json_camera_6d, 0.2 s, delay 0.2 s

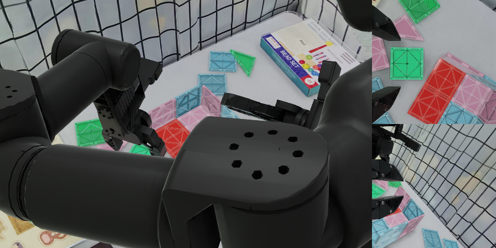R 96 -45 970, -79 -28 55, 51 20 84, 29. L -105 65 1020, 6 50 86, 93 30 -24, 87. Camera 872, 0 -64 -77
{"right": {"position": [0.096, -0.045, 0.970], "rotation": [0.348, -0.938, 0.014, 0.510, 0.201, 0.836], "gripper": 0.029}, "left": {"position": [-0.105, 0.065, 1.020], "rotation": [0.374, -0.814, 0.445, 0.925, 0.295, -0.238], "gripper": 0.087}}

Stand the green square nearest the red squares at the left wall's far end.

{"right": {"position": [0.096, -0.048, 0.967], "rotation": [0.353, -0.935, 0.012, 0.504, 0.201, 0.840], "gripper": 0.030}, "left": {"position": [-0.105, 0.065, 1.020], "rotation": [0.374, -0.814, 0.445, 0.925, 0.295, -0.238], "gripper": 0.088}}
